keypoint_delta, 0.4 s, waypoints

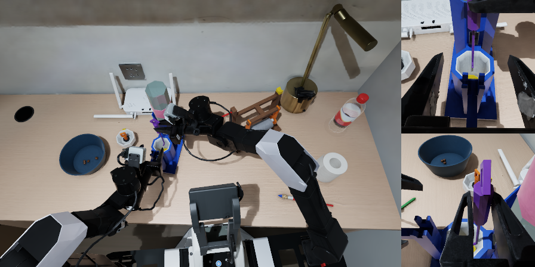R -168 653 374, -96 24 17, 17 1 98, 16. L -185 670 300, 16 31 94, 99 1 -17, 57. Camera 851, -4 88 46, 100 5 0

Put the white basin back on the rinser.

R500476497503499513498499482 L485500521493508505473529486
